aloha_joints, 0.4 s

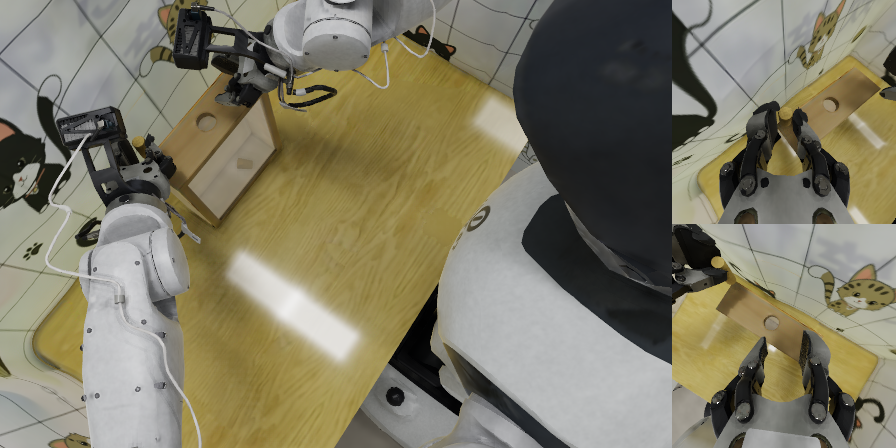R joints 19 -58 -8 -100 9 35 43, 531 -11 340, 59 38 -71, 54 -84 0, 45. L joints -3 -35 2 -101 3 8 -24, 573 134 330, 68 -52 -52, -61 -80 0, 17. Camera 181 196 1023, 13 -19 -97, -81 -58 0
[-0.051, -0.609, 0.036, -1.759, 0.050, 0.134, -0.417, 0.14, 0.323, -1.005, -0.141, -1.747, 0.156, 0.611, 0.747, 0.38]

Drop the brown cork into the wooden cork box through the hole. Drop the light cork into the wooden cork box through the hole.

[-0.014, -0.724, 0.039, -1.845, 0.072, 0.360, -0.347, 0.00, 0.470, -1.058, -0.132, -1.591, 0.199, 0.544, 1.139, 0.37]
